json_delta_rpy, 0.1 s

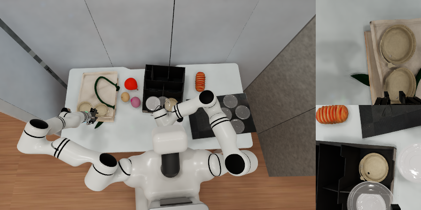R 332 10 134, 38 -2 -93, -92 5 -38, 2. L 332 404 120, 34 -7 -94, 92 -19 34, 23. Camera -40 37 1278, 34 0 -94, -4 -100 -1

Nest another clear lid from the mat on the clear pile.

{"right": {"position": {"x": 0.7, "y": 4.7, "z": -0.5}, "rotation": {"roll": 0.2, "pitch": -0.4, "yaw": -0.1}, "grip": 0.00}}
